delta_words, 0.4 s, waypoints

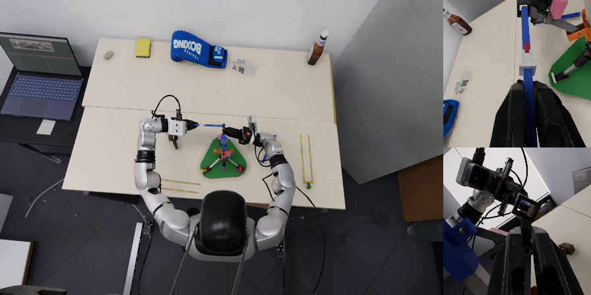R 27 883 380, -96 -22 17, 2 55 83, 8. L -88 865 396, 87 44 23, -3 52 -86, 7. Camera 1079, 1 94 33, 100 -1 0

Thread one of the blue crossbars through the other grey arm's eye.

R right 0 tipaway 0 close 8 L right 27 up 6 away 1 tipaway 1 tipright 1 close 7
